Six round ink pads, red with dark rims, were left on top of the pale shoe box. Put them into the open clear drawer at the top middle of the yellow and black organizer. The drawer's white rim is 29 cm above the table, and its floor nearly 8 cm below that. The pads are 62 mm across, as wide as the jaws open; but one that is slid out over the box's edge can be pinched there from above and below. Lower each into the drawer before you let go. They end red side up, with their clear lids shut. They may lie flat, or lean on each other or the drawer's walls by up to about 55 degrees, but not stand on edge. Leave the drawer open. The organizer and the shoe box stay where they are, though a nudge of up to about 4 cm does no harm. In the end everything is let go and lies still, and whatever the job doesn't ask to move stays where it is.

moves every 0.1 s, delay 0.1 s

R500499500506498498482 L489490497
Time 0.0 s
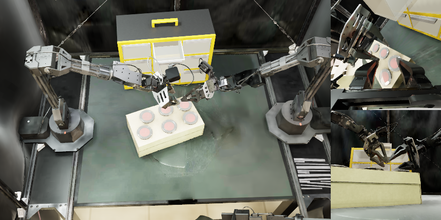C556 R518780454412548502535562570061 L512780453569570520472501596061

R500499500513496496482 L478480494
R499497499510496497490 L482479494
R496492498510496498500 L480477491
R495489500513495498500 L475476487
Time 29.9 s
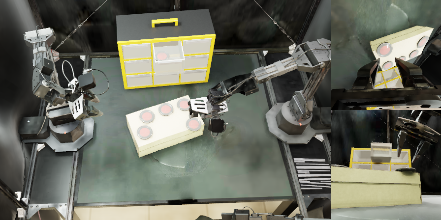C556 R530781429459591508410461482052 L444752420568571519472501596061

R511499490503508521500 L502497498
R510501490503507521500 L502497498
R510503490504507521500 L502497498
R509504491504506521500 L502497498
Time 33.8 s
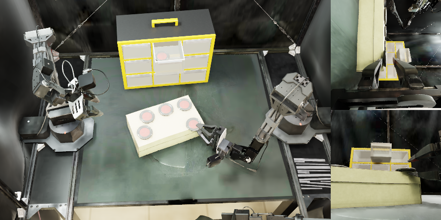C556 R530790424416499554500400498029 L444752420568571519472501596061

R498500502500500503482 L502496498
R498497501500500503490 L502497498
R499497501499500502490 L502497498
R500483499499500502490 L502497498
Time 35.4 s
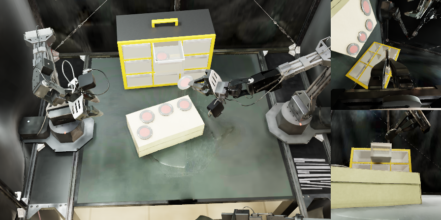C556 R520742446414541531457410501011 L444752420568571519472501596061

R490472514493494497490 L502496498
R488470523492494496490 L502497498
R489474521493494497490 L503497498
R486474526492493495490 L503497498
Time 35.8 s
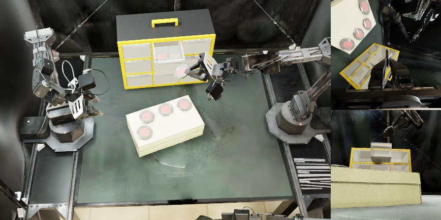C556 R517736450415549521450414499011 L444752421568571519472501596061

R488479519492494496490 L502497498
R487481524491493495490 L502497498
R485482529491490494490 L502496498
R486484528492491494490 L502497498
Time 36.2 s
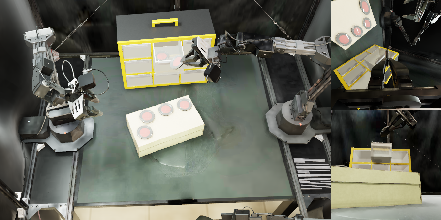C556 R513730458419557508442418497011 L444752420568571518472502596061

R486488530492492494490 L502497498
R486492526493491494490 L502497498
R488493525493491494490 L502497498
R491493521494494496490 L502496498
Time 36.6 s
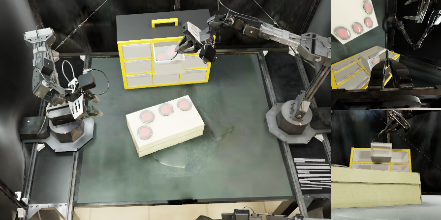C556 R509728468424565494435424495011 L444752420568571519472502596061

R493494517496495497490 L502497498
R494494513497496498490 L502497498
R495495512497496498490 L502497498
R496495510498497498490 L502496498
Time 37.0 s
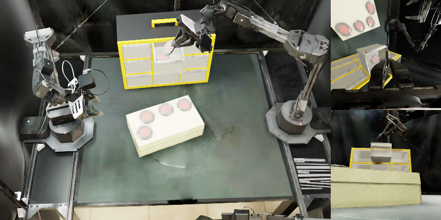C556 R506728473429569486431428494011 L444752420568571519472501596061

R497496510498498499490 L502496498
R497495508498498499490 L502497498
R497494509498498499490 L503496498
R497494509498498499490 L503497497
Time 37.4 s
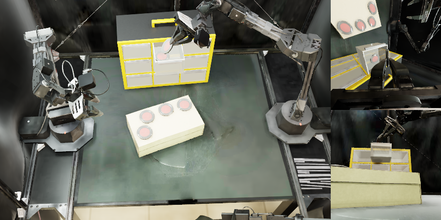C556 R505728476432571482429430493011 L444752421568571519472501596061

R498494506 L502496498
R500494504 L502497498
R500493502 L502497498
R501493501 L502496498
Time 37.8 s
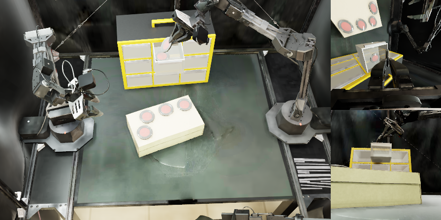C556 R504728478434572480428431493011 L444752420568571519472502596061

R501495502 L502497498
R500494501 L502497498
R501493502 L502497498
R501494501 L502496498
R501494500 L502496498
R500495501 L503496498
R501493501 L503497498
R501495502 L502497498
R500494501 L502496498
R500494501 L502497498
R500494502 L502496498
R500493501 L502497498
R500494501 L502497498
R498501502500500499490 L503497498
R496507504501501496490 L502496498
R494516505501501491490 L502497498
R493520506501501489490 L502497498
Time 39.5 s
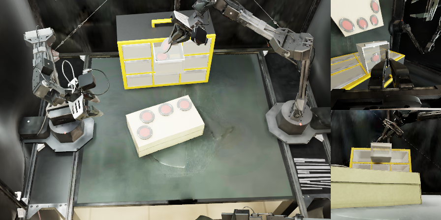C556 R503732480438576481424436492011 L444752420568571519472501596061

R492523500501500489490 L502497498
R492521497501500490490 L503497497
R494512496501501494490 L502497498
R495508494500500497490 L502496498
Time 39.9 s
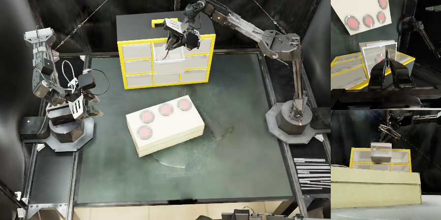C556 R501741480448584482416446491011 L444752420568571519472501596061

R496506495500500498490 L502496498
R497506495 L502497498
R498504494 L503497498
R498502495500501500490 L503497498
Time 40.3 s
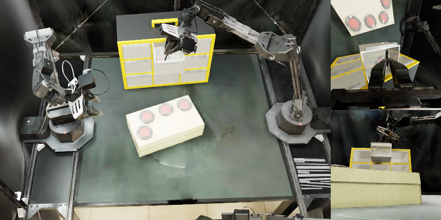C556 R500745479451585482415449490011 L444752420568571519472501596061

R499502495 L502496498
R499503496 L502497498
R500504496 L502497498
R500503497 L502497498
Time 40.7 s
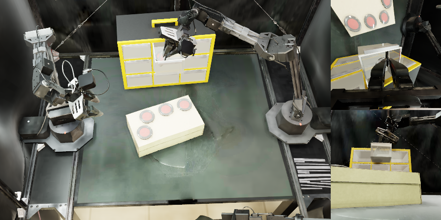C556 R499748478452586483414450490011 L444752420568571519472502596061

R501500498 L502497498
R501495497 L502497498
R502493498 L502497498
R502492497 L502497498
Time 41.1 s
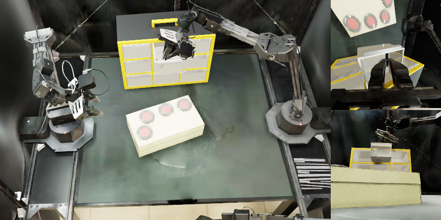C556 R499750478452586483414450491011 L444752421568571519472501596061

R502492497 L501498498
R502493498 L501498498
R502492497 L502497498
R502491498 L502497498
R502491497 L501498498
R502490498 L501498498
R502491498 L501498498
R501491498 L501498498
R502492497 L502497498
R502491497 L502498498
R502491498 L501499498
R502491497 L501498499
R502491497500500501514 L501498499
R502491497500500501514 L501499499
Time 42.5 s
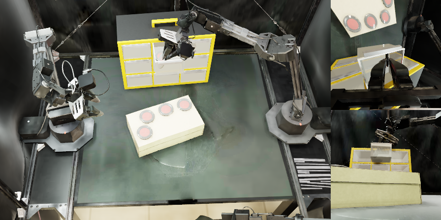C556 R499751478452586482414450491012 L444751420568570519472501596061

R502490498500500501511 L501498499
R501491498 L501498499
R500490499 L501499499
R500491499 L501499499
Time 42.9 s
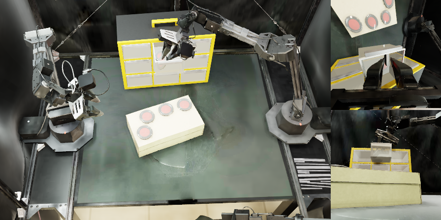C556 R499750477453587482413451491024 L444751420568570519472501596061

R500491499 L501499499
R503485499 L501499499
R507478501 L501499499
R513466502 L501498499
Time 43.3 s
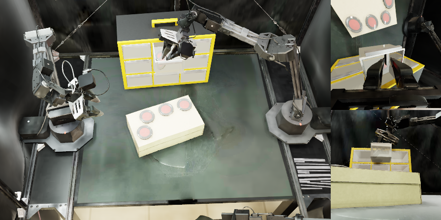C556 R500750477454587482413451490024 L444751420568570519472501596061

R517457503501501502500
R524452489507500500500 L501498499
R528453475511499497500 L501499499
R523469461513497493500 L501499499
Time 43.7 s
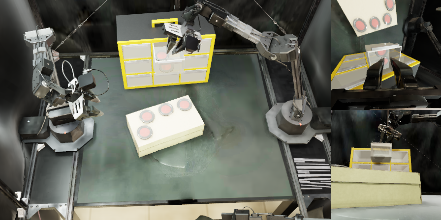C556 R505741477456589485412455488024 L444751420568570519472501596061

R516485454512496491500 L501498498
R511495466509497493500 L501499499
R510506479509498493500 L501499499
R510518486510498492500 L501499499
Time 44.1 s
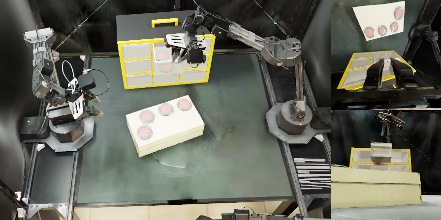C556 R510739463467594496408467477024 L444751420568570519472501596061

R510524488509498492500
R509526489508497493500
R508529493508497494500
R507532495508497494500
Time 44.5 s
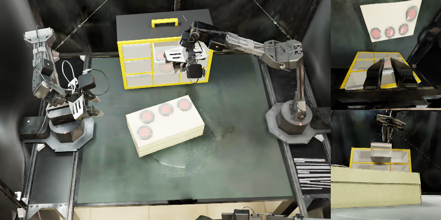C556 R512751459479598506406482470024 L444751420568570520472501596061

R507533498507497494500
R507533502507497494500
R506533503506497495500
R505534505505498495500
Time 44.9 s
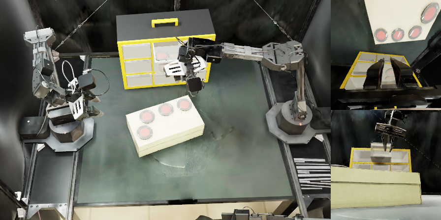C556 R514763459486598512406491466024 L444751420568570520472500596061

R504534506504498496500
R503532504503498496500
R502525503503498497500
R502516502502499498500
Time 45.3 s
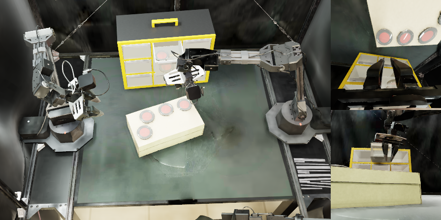C556 R515774460490598517407497464024 L444751420568570520472500596061

R502513501
R502512501
R502512500
R501509500
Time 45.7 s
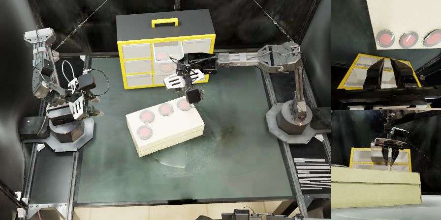C556 R515780461491598517407498463024 L444751420568570520472500596061

R501509501
R501508501501500499500
R502508501
R502506501
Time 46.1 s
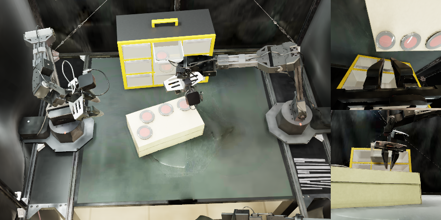C556 R515783461491598518407499462024 L444751420569570520472500596061

R501504500
hold
hold
R502501499
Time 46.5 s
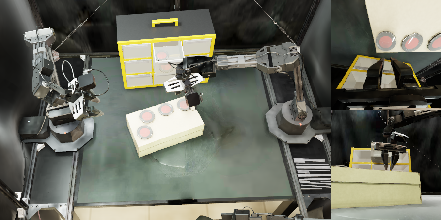C556 R515784461492598518407499462024 L444751420569570520472500596061

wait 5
R501498500
hold
hold
R500498500
R500507500500500501518
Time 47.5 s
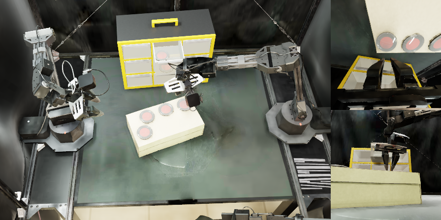C556 R516785461492598518407500463024 L444751420569570520472500596061

R500517500500500501518
R500520500500500500510
R500520500
R502514497
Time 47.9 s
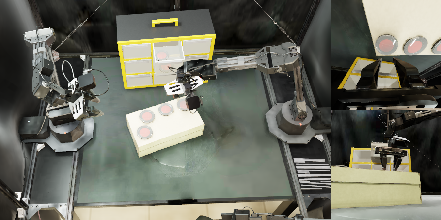C556 R516790461492598518407499463041 L444751420569570520472500596061

R502508494
R507504481497499499500
R511501471493499498500
R515500462490499497500
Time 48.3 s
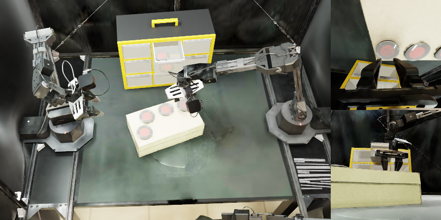C556 R517792458493598517407499463041 L444751420569570520472500596061

R517499457489500496500
R513499468492500497500
R512499468492499497500
R514499465491500496500
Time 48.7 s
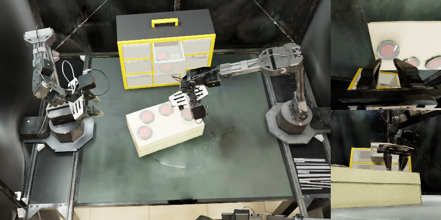C556 R522792446496600507407499463042 L444751420569570520472500596061

R511499472493500497500
R510499476496499498500
R509499479
R507499482
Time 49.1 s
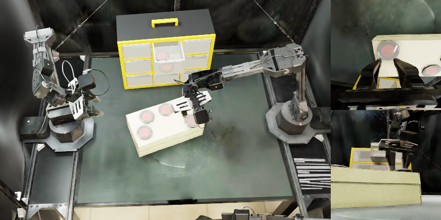C556 R525792438499600501407499463042 L444751420569570520472500596061

R506499485
R504490492
R502481497
R500474498499504508500
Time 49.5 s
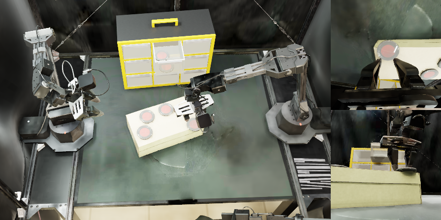C556 R527792434501600500407501462042 L444751420569570520472500596061

R498468499500507517500
R500472497501508521500
R503480495502509522500
R505488492502509521500
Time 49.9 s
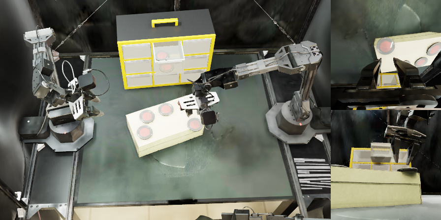C556 R528783434483599502406484471042 L444751420569570520472500596061

R506491491502508521500
R508495491502508521500
R508497491502508522500
R509499490503508521500
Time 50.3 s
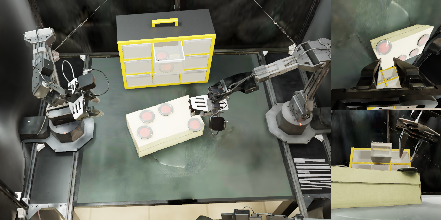C556 R531781431456589509411458484042 L444751420569570520472500596061

R508500489503507521500
R508503489503507521500
R508503489504506521500
R508505489505506520500
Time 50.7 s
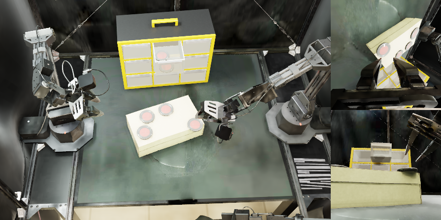C556 R534781427436575518424436494042 L444751420569570520472500596061

R507505490505506520500
R506507491506506520500
R505509491506506520500
R505512492506506520500
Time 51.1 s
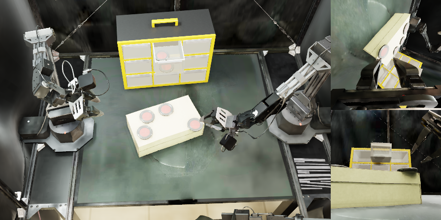C556 R537782424423558527440420500042 L444751420569570520472500596061

R505512491506507520500
R504513492507508519500
R504513493506508519500
R501513495505508520500
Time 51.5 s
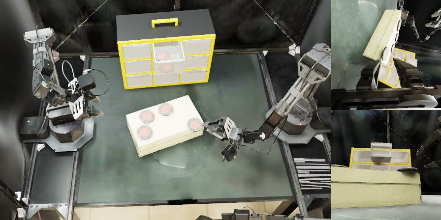C556 R538786421414536537462407502042 L444751420569570520472500596061

R499511498505509520500
R492507503505509520500
R486503505504508518500
R487501505503505513500
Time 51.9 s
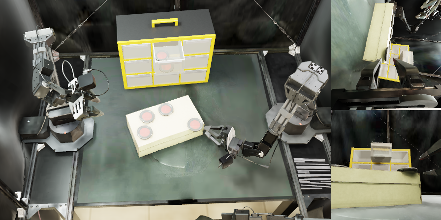C556 R538789420413513547485401501042 L444751420569570520472500596061

R488500508502504509500
R489499507501503507500
R490500508501503506500
R490499507500503505500
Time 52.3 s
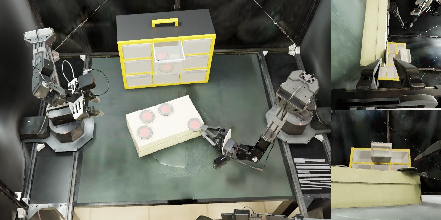C556 R534790422414504550495400499042 L444751420569570520472500596061

R491499507500503505500
R491499507501503505500
R492499506501502505500
R494499505500502503500
